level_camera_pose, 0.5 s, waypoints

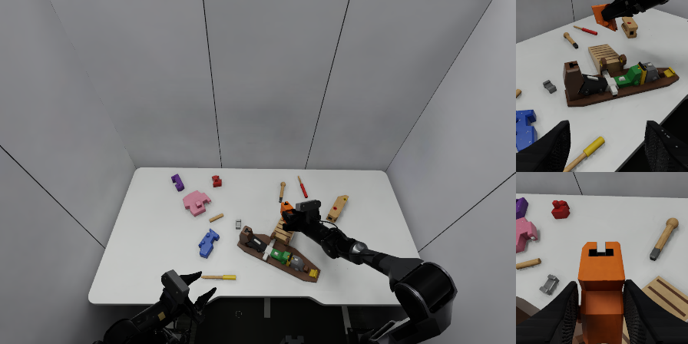R 129 804 476, -48 49 73, 87 25 42, 30. L -126 753 224, 62 44 65, 72 0 -69, 52. Camera 970, 2 77 63, 100 -2 0
R532701369452549573587525542030 L468688306562544565572500431052

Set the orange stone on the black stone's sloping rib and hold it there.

R513706356419532549552501585000
